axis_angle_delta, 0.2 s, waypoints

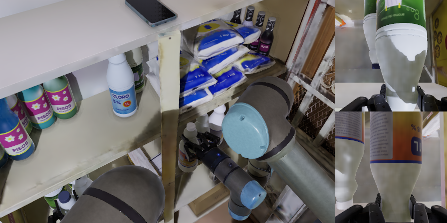R 520 35 -119, 100 6 -7, -6 100 0, 43. L 478 483 -55, 98 -2 -17, 3 100 1, 48. Camera 20 443 712, 57 -36 -74, -54 -84 0

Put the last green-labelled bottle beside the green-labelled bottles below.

right position: 0.7 -0.2 -0.4; rotation: -0.35 0.93 -0.12 0.4; gripper: 0.5
left position: 0.8 0.6 -1.5; rotation: -0.91 0.10 -0.41 0.8; gripper: 0.9
